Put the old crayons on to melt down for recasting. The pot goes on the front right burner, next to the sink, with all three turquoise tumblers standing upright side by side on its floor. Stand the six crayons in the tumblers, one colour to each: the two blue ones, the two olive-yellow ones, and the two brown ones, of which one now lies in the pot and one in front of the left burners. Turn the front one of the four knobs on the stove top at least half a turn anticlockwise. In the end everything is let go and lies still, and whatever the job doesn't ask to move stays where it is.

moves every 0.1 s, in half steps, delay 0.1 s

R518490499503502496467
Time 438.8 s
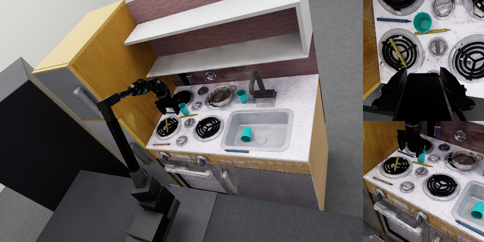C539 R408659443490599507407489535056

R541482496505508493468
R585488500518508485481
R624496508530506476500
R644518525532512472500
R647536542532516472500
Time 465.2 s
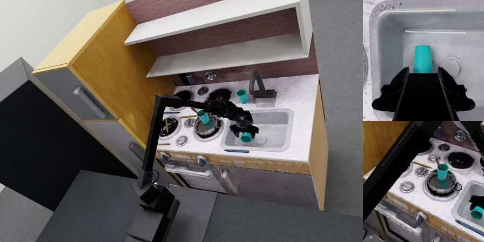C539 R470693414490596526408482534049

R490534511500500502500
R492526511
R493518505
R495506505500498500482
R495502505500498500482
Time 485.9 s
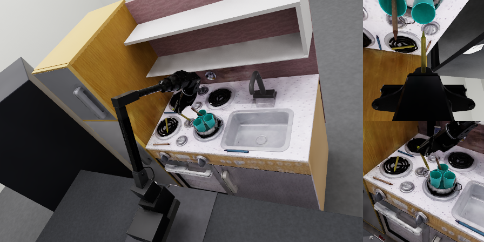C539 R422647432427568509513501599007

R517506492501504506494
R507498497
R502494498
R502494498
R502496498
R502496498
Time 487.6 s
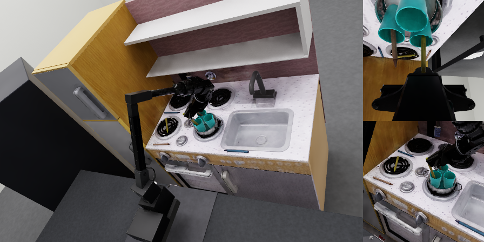C539 R427656430424565510515501599007

R506522499
R506520501
R506518501
R506518501
R506516501
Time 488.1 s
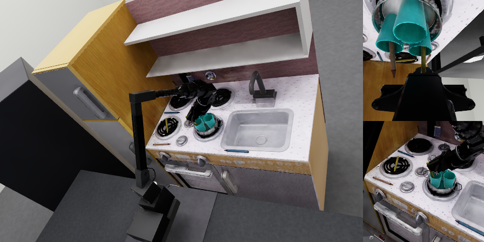C539 R427660430424564510515502599007

R506512501500502498514
R504506501500502498510
R504504503500502498506
R504504503
R504504503
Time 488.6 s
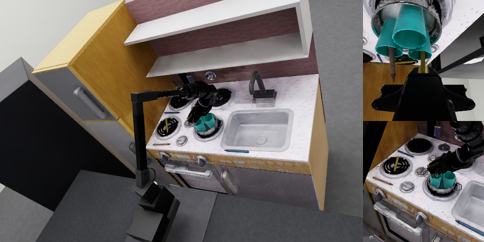C539 R428661430424564510515502599016

R502504502
hold
hold
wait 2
R508476497
R519454493498500500500
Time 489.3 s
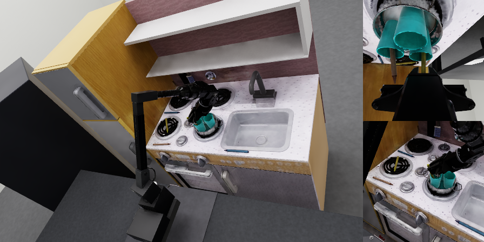C539 R428661430425565511515502599016

R497432490496500497500
R473418488497500495500
R422452497499504492506
R382496503499508492506
R360530504497506493500
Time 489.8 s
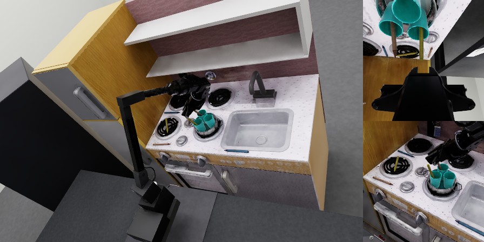C539 R424651430428568516523501597020

R354544503497502492500
R363564496495500491500
R370580491495496493500
R398582489495494495500
R425582487492494497500
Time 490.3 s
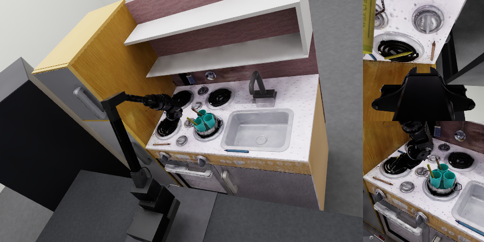C539 R397665433436573524533498594022

R456560485492496499500
R474538484494496501500
R486518488
R491508491
R493502493
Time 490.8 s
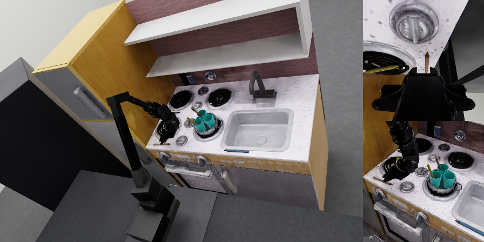C539 R390676432436574522533500594022

R493502493
R493502493
R493502493
R495502495
R495500495
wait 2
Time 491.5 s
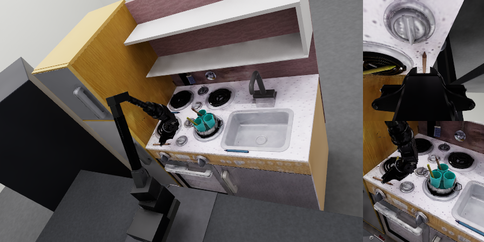C539 R389676431436574521532501595022

hold
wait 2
R503510507507496497500
R504520513511490494500
R501528508502498498500
R498528502493506503500
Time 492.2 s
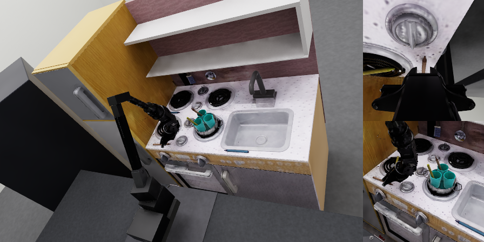C539 R389679431437575521529498596022

R498520502495504503500
R500514502497504504500
R500508502498502502478
R500506500498500500478
R500506500498500500491
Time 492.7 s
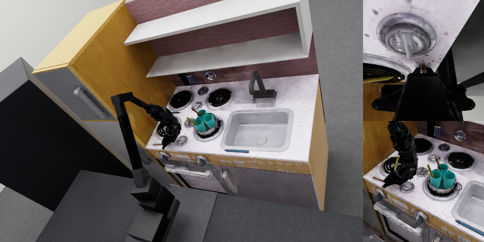C539 R388682431436574521532500595008

R500506500498500500494
R500506500498500500494
R502504500500500500494
R503480496498500498494
R503458492495500495494
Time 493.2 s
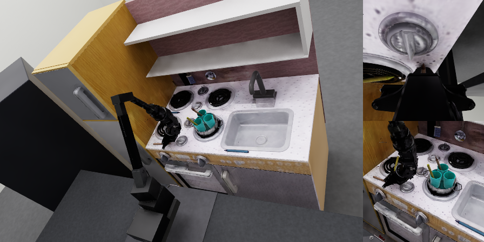C539 R388682431436574521532501595007

R533420507500500476494
R565388524504500460494
R573376529505496450494
R568380522502490448494
R574382521498490443494
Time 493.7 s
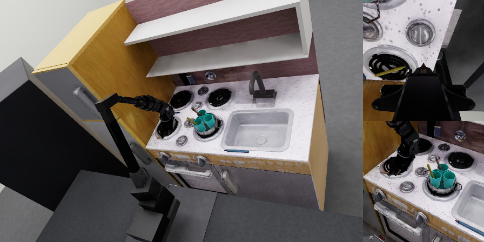C539 R399667431461592510529502596007

R580388520495492439494
R586392521493494438494
R588396519493494438494
R599412516489494440494
R609424512484498443494
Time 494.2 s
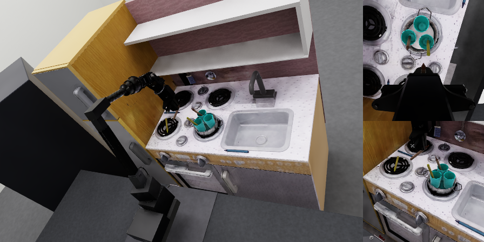C539 R423644435516599498521498598007

R607474516487500454494
R598526518489500464494
R556568504488502482494
R513584494492504497494
R497556492
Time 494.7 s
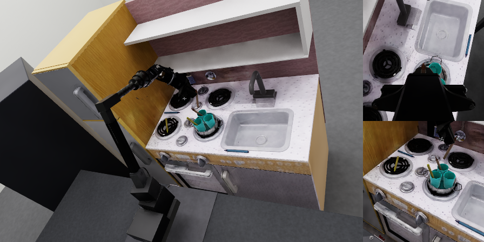C539 R442646440547588492517500599007

R497530492
R501508494
R501498496
R503496494
R503494494
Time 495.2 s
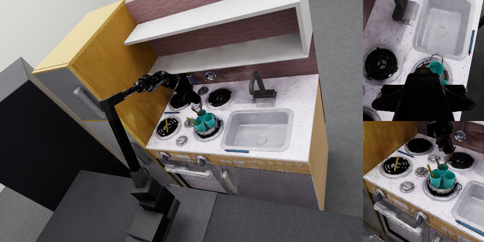C539 R442652439546588490518502598007

R501494496
R501494496
R500496498
R500494498
R500496498
hold
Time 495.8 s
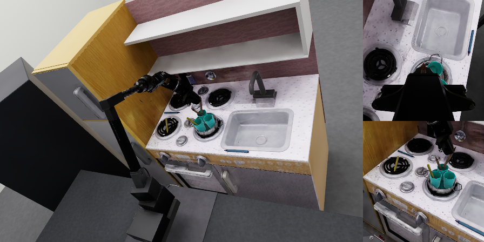C539 R442652439546588490518502598007

hold
R498514502
R494530501498498500494
R492540501
R490540503
R492532501
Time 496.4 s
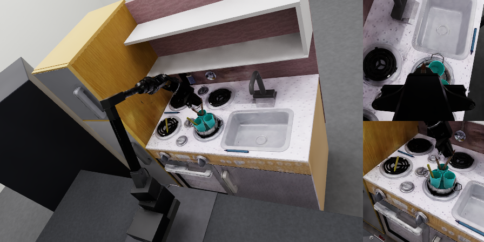C539 R442656439547588490518501598007

R494526501
R494524501
R494522499
R494522499
R494520501
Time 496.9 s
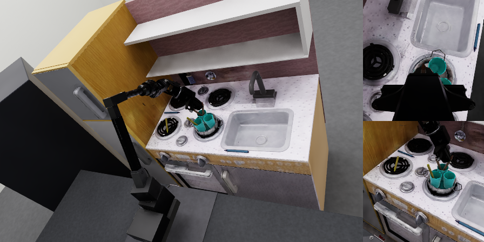C539 R441661439547588490518501598007

R494520501
R494520501
R496514501498498500514
R498510500498498500510
R498506500498498500506
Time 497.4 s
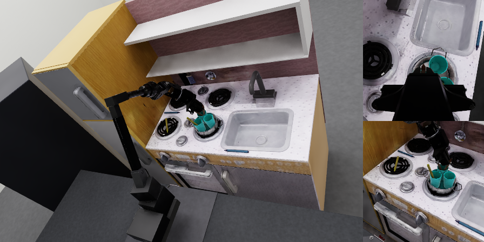C539 R440663439547587490518502598013

R498506500
R496506501
R496506501
R498504502
hold
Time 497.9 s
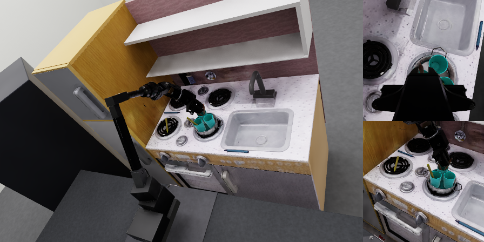C539 R440664439548587489517503598016

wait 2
R495472505504504501500
R488446510508508501500
R461422521491478509500
R435406529473448520500
R410442546470432528506
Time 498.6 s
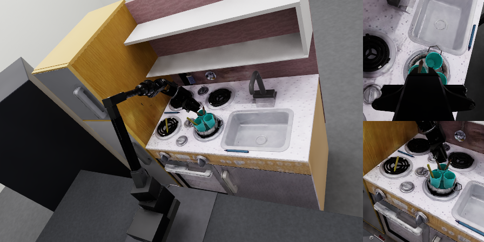C539 R436658439544588485507514599016

R395488553465422533506
R396520547462418537500
R400538546464416537500
R409546541468416538500
R411548540472416540500
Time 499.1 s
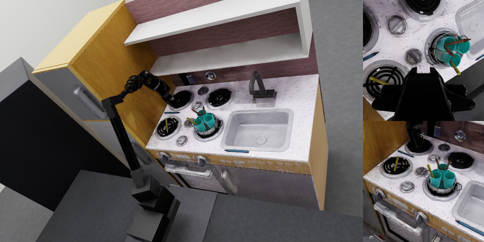C539 R412656450527595484434530568022

R414558538476416541500
R414566538480414540500
R427572530485428534500
R440574526490442529500
R466554511491466517500
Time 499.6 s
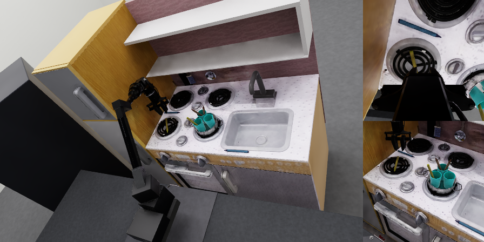C539 R393669459508598482400508500022

R486534500493486509500
R494510497495492505500
hold
R498494500
R498494500
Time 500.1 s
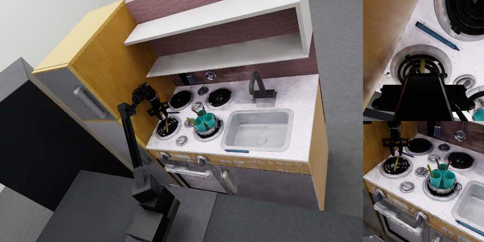C539 R390676459505598479401503488022

R498496500
R500496502
hold
hold
hold
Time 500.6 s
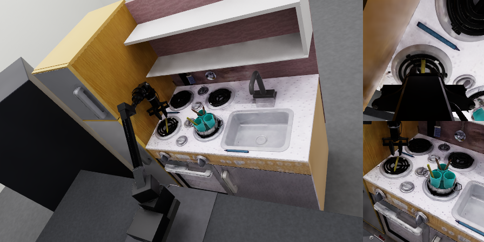C539 R390675459504598479401502487022

hold
R501514496
R499528494
R499532494
R501534496
R501528496
R500520498
R500510500500500500478
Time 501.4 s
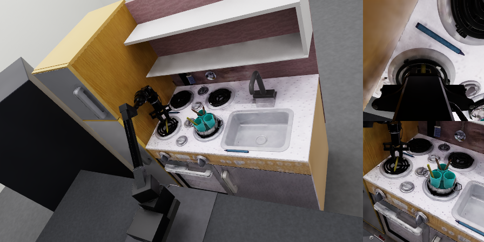C539 R390680459504598479401502487022

R500506500502500500478
R500506500502500500491
R500504500502500500493
R500504500500500500493
R500504500500500500493
R508474501502500502493
R514442504503502505493
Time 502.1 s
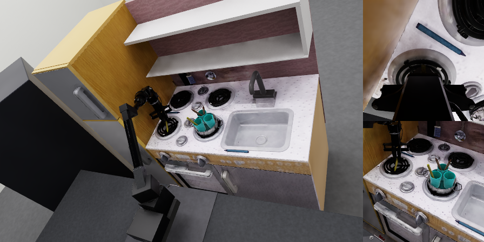C539 R390681459504598479401501487007

R527410494515492524493
R538380487526480542493
R566366479537480550493
R585368474541482552493
R592382463541484550493
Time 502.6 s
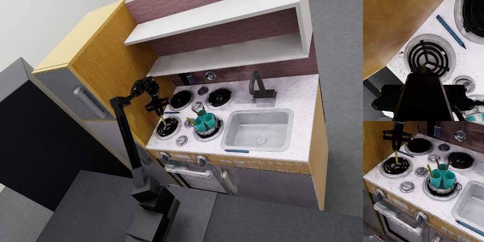C539 R393662454474596491411472463007

R593396459543486551493
R593406455547488549493
R594414453550488548493
R598420450552492544493
R601426448554494542493
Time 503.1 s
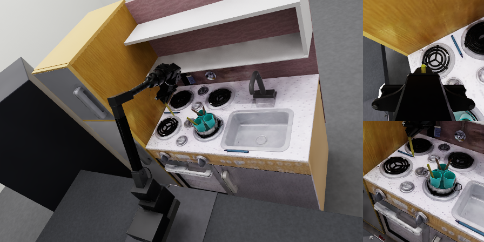C539 R410642444431571516441459430007

R606444441556498543493
R611462435554502544493
R607510435554506542493
R600554438557508541493
R565580457541510536493
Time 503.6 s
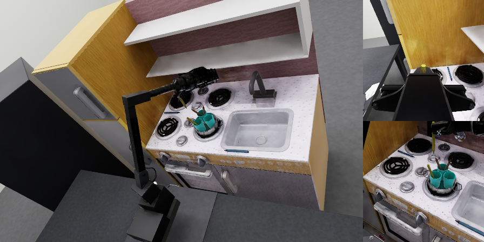C539 R431633432411526536460488409007

R531586478530510529493
R510558487517504519493
R501534492506500511494
R501510496503500505494
hold
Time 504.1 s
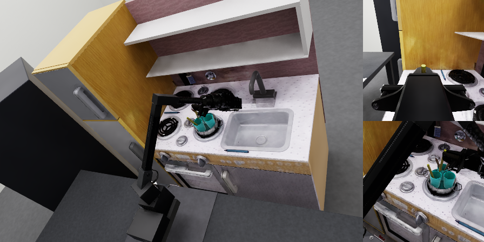C539 R437649428410504544456500410007

R502494498
R502494498
R501496496
R500496498
hold
hold
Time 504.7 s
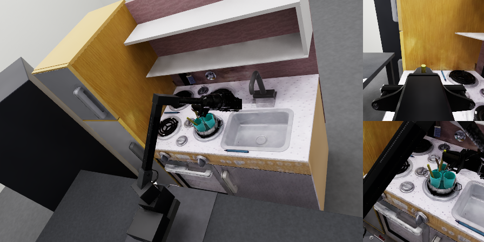C539 R437649428410503544456500410007

hold
R495514503502498502494
R491528507502496502494
R491540507
R493538507
R495530507
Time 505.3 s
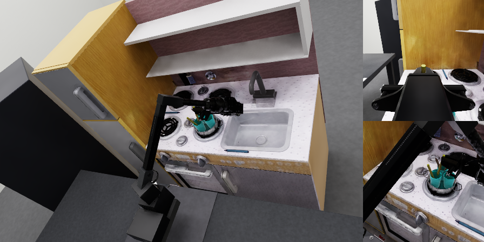C539 R436653427410500543457498410007

R495524505500500498494
R495522503
R497522506
R497522506
R497518506
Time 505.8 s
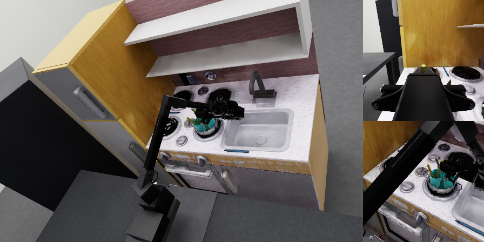C539 R436658428410499543457498410007

R497518506
R497518504
R497514504501502496514
R497508504501502496510
R499504504498500498506
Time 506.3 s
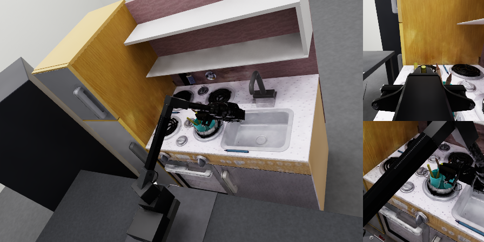C539 R435661428410499543457499410013

R499504504
R497504504
R497504504
R500504502
hold
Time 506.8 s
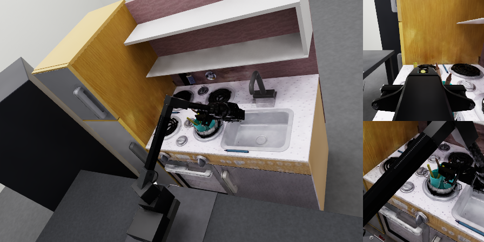C539 R435661428410500543457499410016

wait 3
R518482490
R533466481
R512450490495500493500
R482440497492500485500
R442442524492500475500
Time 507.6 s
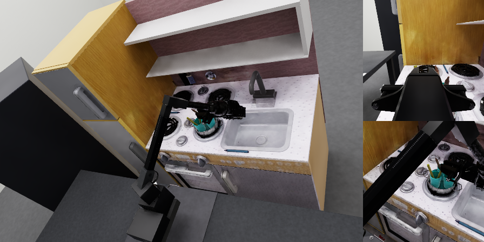C539 R436657428410503543457497410016

R409458543488500470500
R392476563489496466508
R386488574487492464508
R397510582485490461500
R406528589485488461495
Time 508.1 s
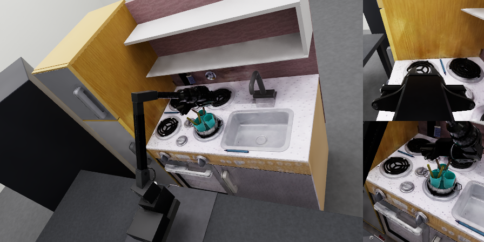C539 R419654441417535544452498412023

R420542593485488461495
R430550595485488461500
R439570586485492467500
R448582581486492470500
R461582557487494476500
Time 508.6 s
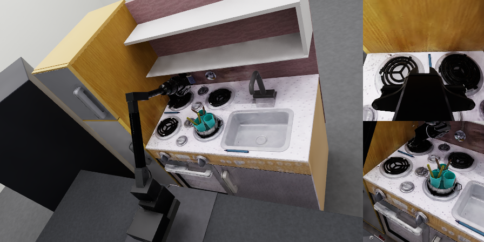C539 R406664464434566535454502411019

R470576538490496484500
R482556515493496491500
R493534505497498495500
R498516500
R500504500
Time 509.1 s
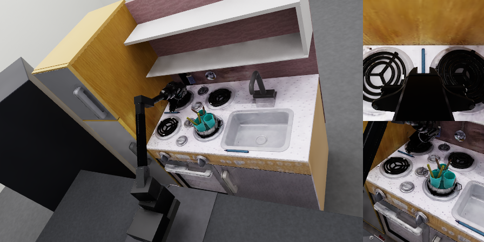C539 R401677471440574530457501410019

hold
hold
R500510500503496496500
R500522500505494497500
R501530496
R501534496498500500500
